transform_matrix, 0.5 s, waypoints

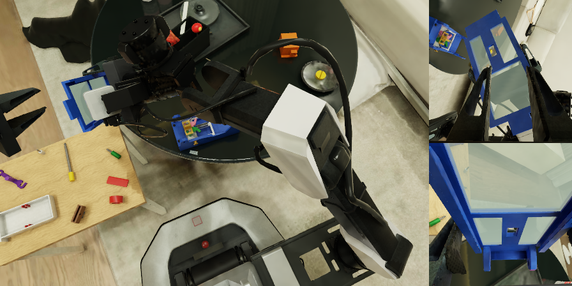R 473 71 308, 40 83 -40, 77 -7 63, 84. L 468 157 356, 48 -73 -48, 41 -30 86, 33. Camera 157 -33 742, 31 -13 -94, -39 -92 0
right matrix: -0.494 0.773 0.398 0.473 0.559 -0.068 0.826 0.071 0.666 0.631 -0.399 0.308; gripper: 0.084
left matrix: 0.774 0.408 0.484 0.468 0.614 -0.300 -0.730 0.157 -0.153 0.862 -0.482 0.356; gripper: 0.033

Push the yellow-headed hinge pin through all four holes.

right matrix: 0.003 0.996 0.086 0.466 0.576 -0.072 0.814 -0.024 0.818 0.047 -0.574 0.202; gripper: 0.071
left matrix: 0.758 0.175 0.628 0.518 0.567 -0.652 -0.503 0.196 0.321 0.738 -0.594 0.211; gripper: 0.025
